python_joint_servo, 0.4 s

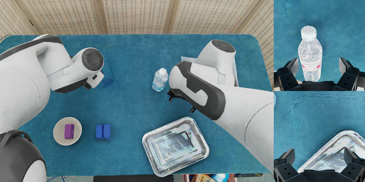R joints 17 15 -9 -126 16 125 -26, 476 -140 105, -27 15 -95, -38 -93 -4, 85. L joints 0 19 4 -127 61 149 25, 587 338 102, 25 48 -84, -87 49 2, 70. Camera 227 30 877, 36 2 -93, 9 -100 1
right.servo_j([0.298, 0.259, -0.150, -2.206, 0.285, 2.189, -0.449])
right.gripper.move(0.085)
left.servo_j([-0.003, 0.337, 0.066, -2.213, 1.068, 2.608, 0.432])
left.gripper.move(0.070)

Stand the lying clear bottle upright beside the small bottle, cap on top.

right.servo_j([0.240, 0.295, -0.189, -2.146, 0.124, 2.173, -0.684])
left.servo_j([-0.037, 0.391, 0.105, -2.156, 1.212, 2.620, 0.311])
